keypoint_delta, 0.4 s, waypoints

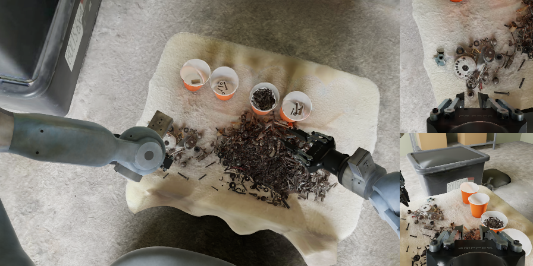R 203 1131 309, -63 54 57, 67 0 74, 30. L -102 1235 279, 5 98 17, 87 4 -49, 25. Camera 1302, 0 96 27, 100 0 0

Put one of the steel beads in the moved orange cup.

R500500500497500496503500503 L498540494494500502502501498
